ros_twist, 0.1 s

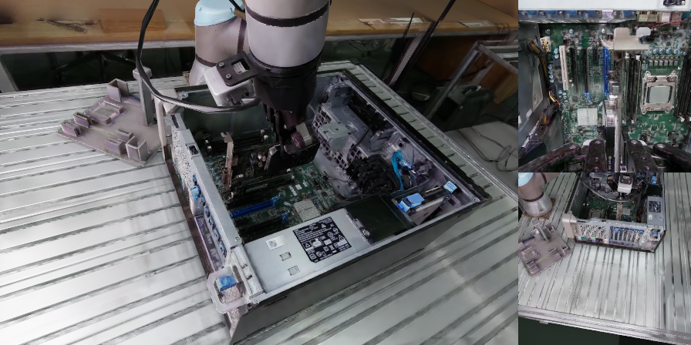R 461 -57 201, -6 27 -96, -100 -2 6, 16. Camera 717 -271 494, -55 39 -74, 42 90 16

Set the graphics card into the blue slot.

twist: {linear: {x: 0.002, y: -0.019, z: -0.194}, angular: {x: 0.00, y: 0.00, z: 0.00}}
gripper: {position: 0.000}
